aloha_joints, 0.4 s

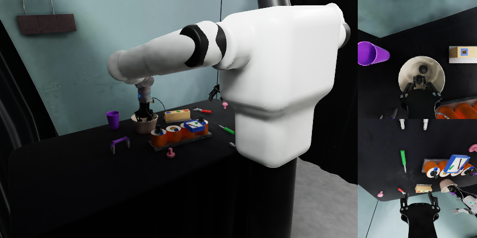R joints 111 60 -125 -117 -38 -18 44, 435 -175 167, 45 17 -88, -9 98 15, 71. L joints -80 14 97 -48 -118 49 33, 602 134 48, 30 -6 -95, -20 -98 0, 24. Camera -438 532 525, 80 -46 -39, -50 -87 -1
[-1.400, 0.238, 1.690, -0.844, -2.055, 0.857, 0.581, 0.34, 1.930, 1.050, -2.188, -2.049, -0.662, -0.307, 0.775, 0.98]

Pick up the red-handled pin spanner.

[-1.445, 0.287, 1.658, -0.942, -2.139, 0.886, 0.686, 0.36, 1.885, 1.007, -2.213, -1.888, -0.771, -0.389, 0.645, 0.44]
